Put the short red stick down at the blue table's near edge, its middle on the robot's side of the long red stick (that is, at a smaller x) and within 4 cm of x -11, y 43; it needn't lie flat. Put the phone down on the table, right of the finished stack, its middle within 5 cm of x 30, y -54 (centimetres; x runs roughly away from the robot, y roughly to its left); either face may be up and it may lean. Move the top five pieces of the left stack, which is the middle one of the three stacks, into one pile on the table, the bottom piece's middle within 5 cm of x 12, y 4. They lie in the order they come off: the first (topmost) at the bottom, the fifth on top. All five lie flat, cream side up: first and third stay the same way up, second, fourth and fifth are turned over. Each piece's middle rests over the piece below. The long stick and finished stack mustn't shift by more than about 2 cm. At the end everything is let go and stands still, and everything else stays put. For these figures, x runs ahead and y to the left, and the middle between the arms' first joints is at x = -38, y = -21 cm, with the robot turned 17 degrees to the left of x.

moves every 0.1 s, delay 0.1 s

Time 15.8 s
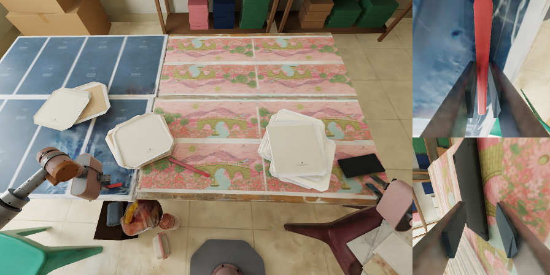C564 R656682290506561579497579439032e616658160 L393686287502600492519492402012e355608220

L500503500500500500517
L500500500500500500506
hold
hold
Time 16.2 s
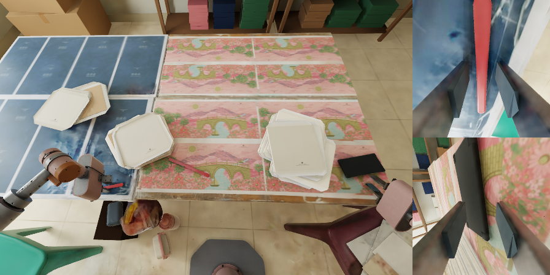C564 R655682290506561579497579439032e616658160 L393687287502600492519492402028e355608220

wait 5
R500494496 L500492500
R500488491 L500483501
R501481486 L501463503
R500476483 L501446504
R500473482 L507444523510498504506
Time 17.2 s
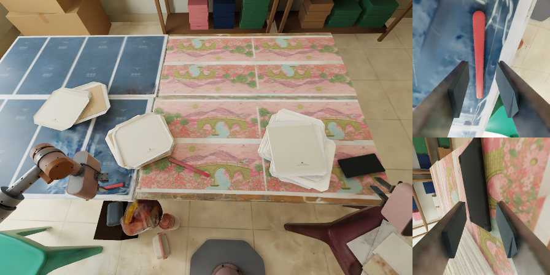C564 R655674285506561579497579439032e617657157 L394674288502600492519492402028e355605222

R500472482 L513449539520496508506
R501478486 L519469554529495511512
R501483489 L524487563534493513511e523528511
R501491494 L527494566535493514513e533539513
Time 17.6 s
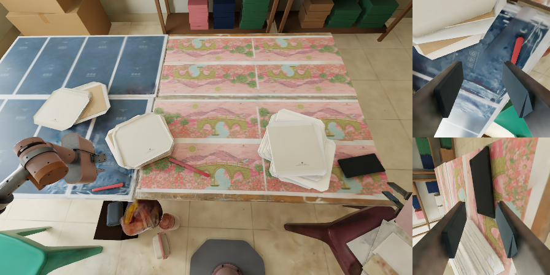C564 R654666279506561579497579439032e618657155 L399659306489596525527527408043e357604226

R500497498 L527496566535493514510
R500501500 L527496565535493515513
L526496565535493516510
L524502558528494513508
